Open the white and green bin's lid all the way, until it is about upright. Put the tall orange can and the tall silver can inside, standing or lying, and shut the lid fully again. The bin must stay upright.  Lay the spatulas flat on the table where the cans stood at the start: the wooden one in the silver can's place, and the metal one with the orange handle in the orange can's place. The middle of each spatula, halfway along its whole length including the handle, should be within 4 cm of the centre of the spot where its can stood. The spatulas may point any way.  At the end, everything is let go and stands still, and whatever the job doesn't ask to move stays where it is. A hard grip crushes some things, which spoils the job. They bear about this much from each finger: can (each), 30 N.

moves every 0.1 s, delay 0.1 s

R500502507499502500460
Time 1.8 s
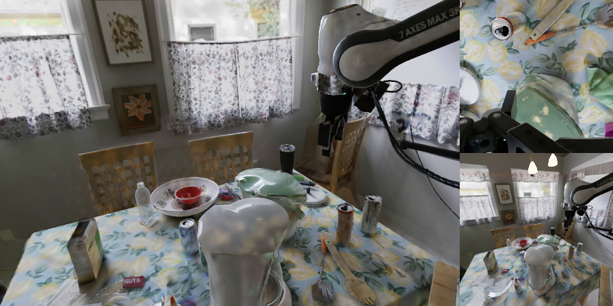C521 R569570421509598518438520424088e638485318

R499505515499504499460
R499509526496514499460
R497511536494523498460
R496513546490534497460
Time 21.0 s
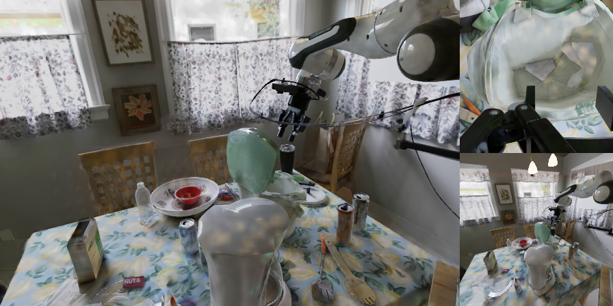C521 R542581482461590480451498587057e604506381

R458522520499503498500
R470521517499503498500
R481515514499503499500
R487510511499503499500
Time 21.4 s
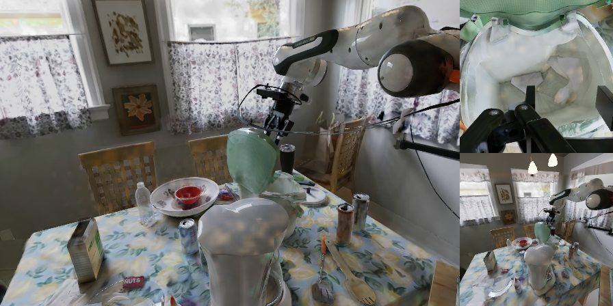C521 R533586485462590480451499587057e600513385

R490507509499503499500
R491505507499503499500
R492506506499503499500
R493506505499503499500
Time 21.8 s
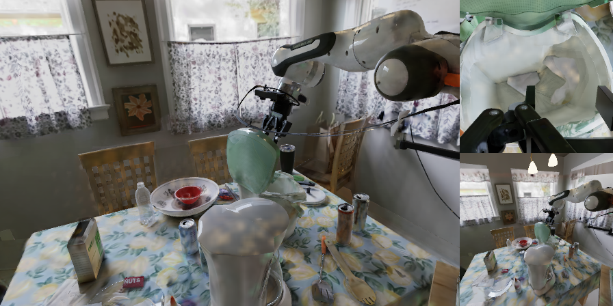C521 R532586486462590480452499588057e599515387

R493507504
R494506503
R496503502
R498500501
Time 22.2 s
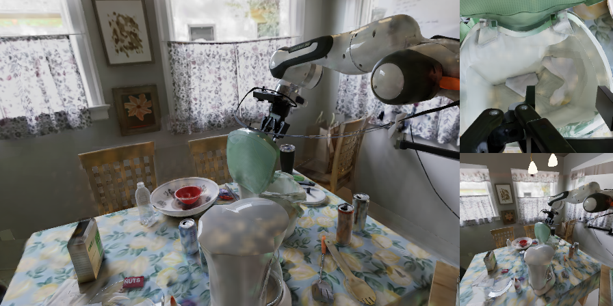C521 R530588487462590480454500589057e598516388

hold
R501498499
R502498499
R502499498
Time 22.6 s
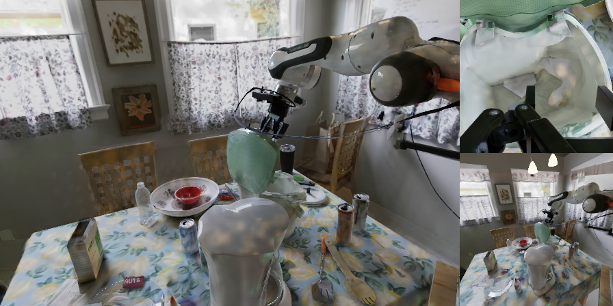C521 R530588487462590480454500589057e598517388

R502499498
R502499498
R502499499
R502499499
R502499499
R511500497500500500532
R519500494500499500532
R541504489500499500529
R560508483500498500519
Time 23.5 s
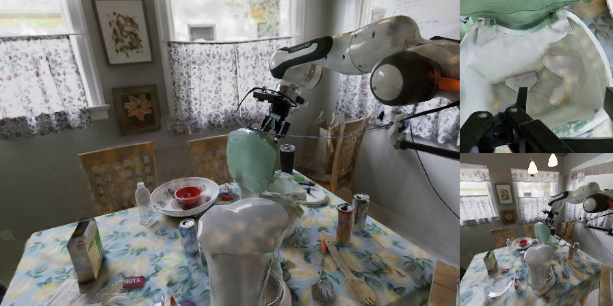C521 R533588487462590480454501589079e600515387

R578515478500498500509
R588520475
R590525472
R589528469503498500500
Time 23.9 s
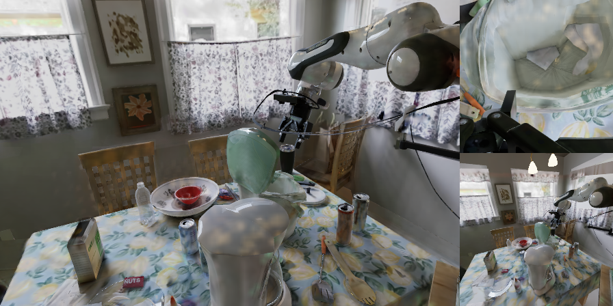C521 R558592483463590478454503589088e607508383

R586531467503498500500
R585533466504498500500
R583537466504498499500
R582540466504498499500
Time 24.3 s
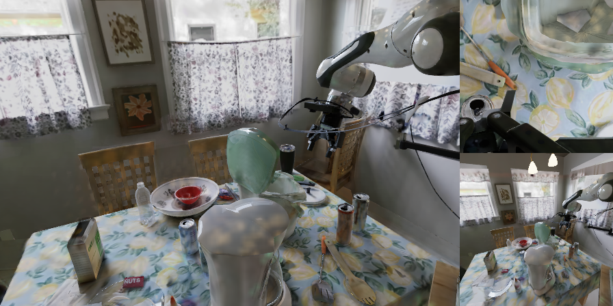C521 R583601476462590478455503589088e614501378

R578545467504498498500
R575549469504497498500
R563548474504497498500
R554545478504497498500
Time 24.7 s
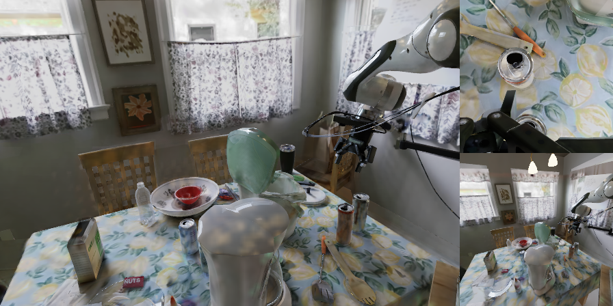C521 R606614467462590479456502590088e620499375

R537536486504497498500
R524530492503497498500
R512520498503497499500
R505514502503497499500
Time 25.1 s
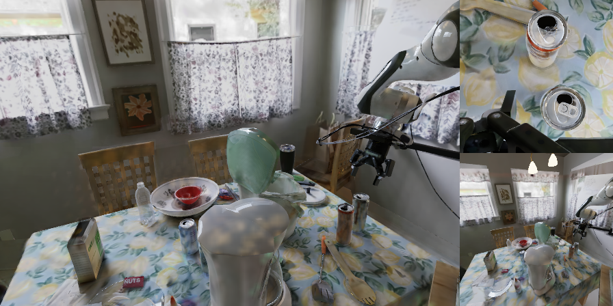C521 R616623462462590479455503589088e622499376

R503509504503497499500
R502507504503498499500
R502507504503498499500
R502507504503498499500
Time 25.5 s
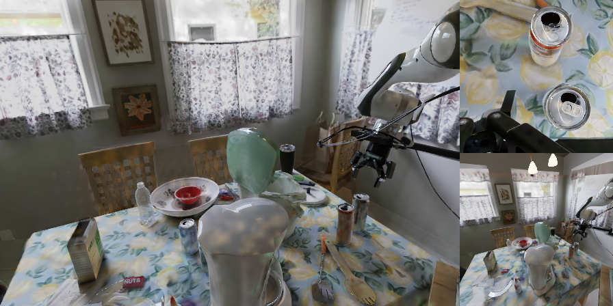C521 R616623462463590479455502589088e622500377

R502506503503498499500
R500505502
R499503501
R498501500
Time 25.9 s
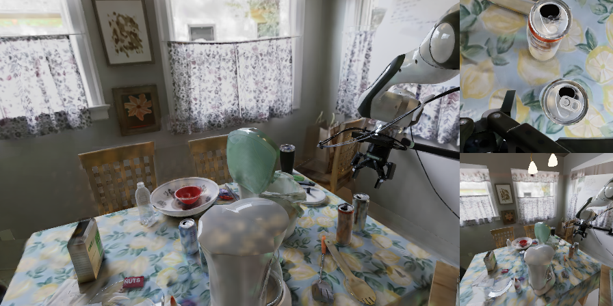C521 R617625463464591480453501589088e622500377

hold
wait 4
R501506501
R501512503
R503528505
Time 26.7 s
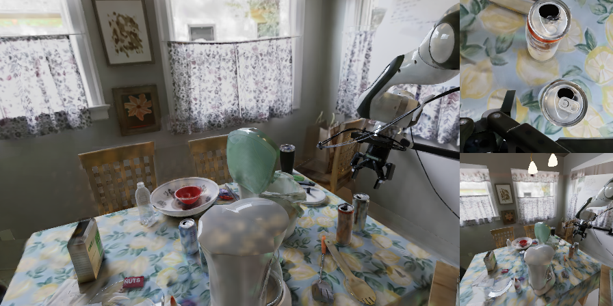C521 R616626463464591481453500589088e622501378

R504542507
R504547507
R503546506
R503535506
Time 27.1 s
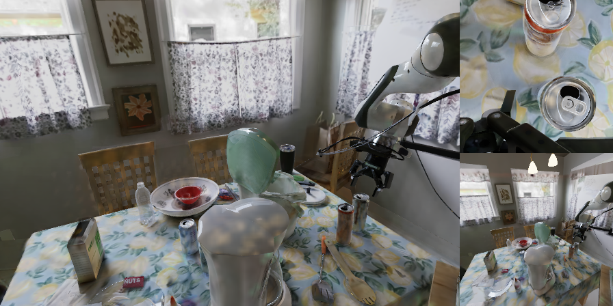C521 R617637463464591481454500589088e621504382

R502525508
R502513508
R502505509
R502501508
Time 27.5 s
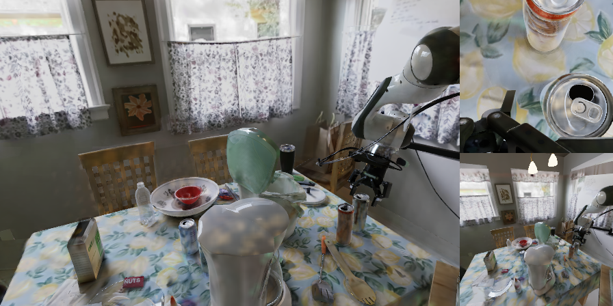C521 R617644463464591480453501589088e620508386

R502500507
R502500506
R502500506
R502501505
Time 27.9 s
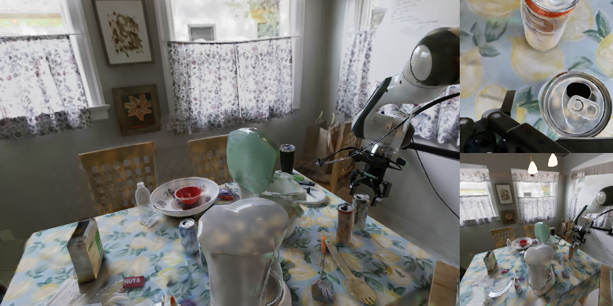C521 R617643465464591481454500589088e620508386

R501501503
hold
hold
R498499499
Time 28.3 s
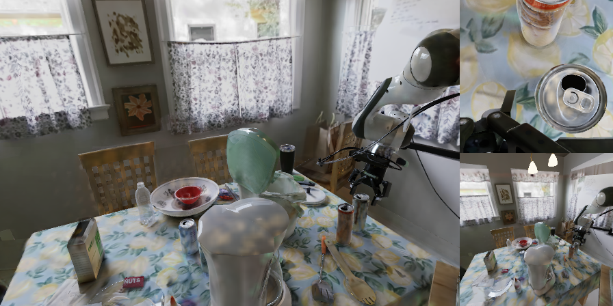C521 R618644466464591481454500589088e621509387

R499498498
R499498498
R500498498
hold
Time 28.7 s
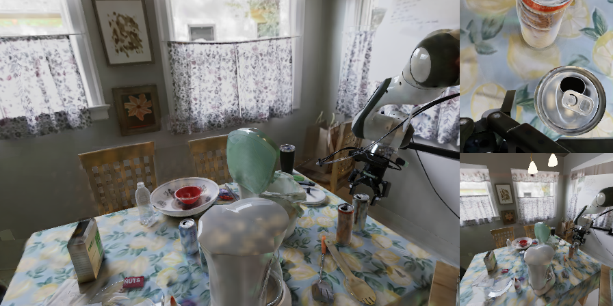C521 R617644466464591481453500588088e621509387

hold
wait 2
R501499500500500500468
R501499500500500500468
R501499500500500500471
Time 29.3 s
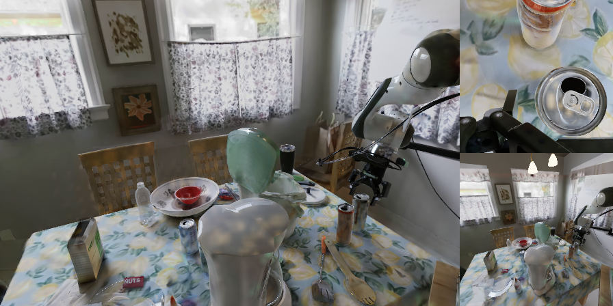C521 R617644465463591480453500588075e621509387

R500499499500500500482
R500499499500500500492
hold
hold
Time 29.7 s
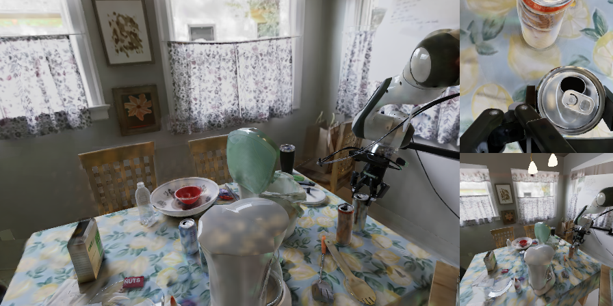C521 R617643466463591480453500588057e621508386

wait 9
R499493499
R499486500
R492468502
R486453505
R472439509
R461430514
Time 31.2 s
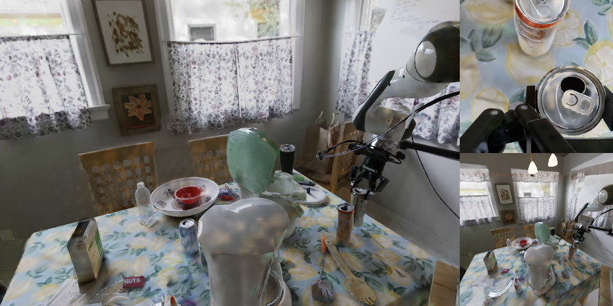C521 R614633467461590481453498588057e620505383

R451430518499501497500
R446434520498501497500
R443440522498501496500
R441446523498501496500
